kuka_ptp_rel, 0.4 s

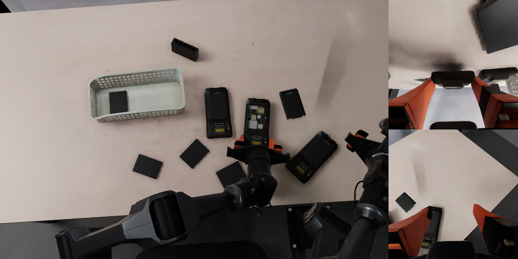R joints -42 52 -27 0 36 -3, 166 -446 167, 42 -38 -82, -66 -75 0, 85. L joints -80 136 -98 53 49 82, 238 -181 34, 66 -14 -74, 21 98 0, 74. Camera 2 17 1105, 26 -3 -96, -10 -99 0

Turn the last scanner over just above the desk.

R: GRIP(85.4)
L: PTP_REL {A1 -0.09, A2 0.03, A3 -0.01, A4 -0.07, A5 -0.01, A6 0.07}
L: GRIP(57.4)
